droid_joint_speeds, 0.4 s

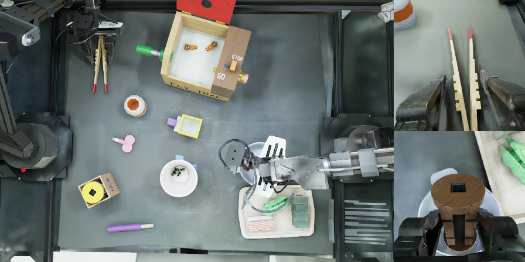R joints 9 -2 37 2 59 25, -53 -199 57, -2 -10 -100, -96 29 -1, 38. L joints 68 42 -3 -19 104 161, 261 290 20, -83 2 -56, 1 100 1, 44. Camera -8 -1 910, 6 0 -100, 1 -100 0

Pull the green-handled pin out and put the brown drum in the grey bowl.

[0.00, 0.00, -0.01, 0.00, 0.00, 0.00, 0.62, 0.00, 0.00, 0.00, 0.00, 0.00, 0.00, 0.34]
